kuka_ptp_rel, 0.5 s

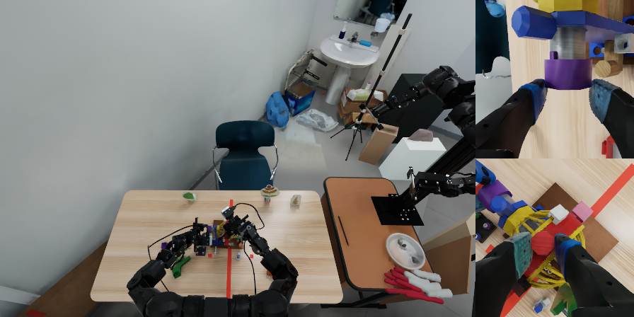R joints 42 22 -47 83 46 1 -57, 388 -9 190, 46 46 -76, 66 -75 -5, 16. L joints -35 -41 57 75 20 -25 -1, 386 98 125, 58 -49 -65, -72 7 -69, 35. Camera -68 -62 1273, 62 0 -78, -1 -100 -1

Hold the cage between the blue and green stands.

R: PTP_REL {A1 0.26, A2 -0.32, A3 -0.10, A4 -0.01, A5 -0.16, A6 -0.51, A7 -0.53}
R: GRIP(0.0)
L: PTP_REL {A1 0.06, A2 1.77, A3 0.15, A4 0.66, A5 -0.08, A6 -0.29, A7 2.33}
L: GRIP(0.0)
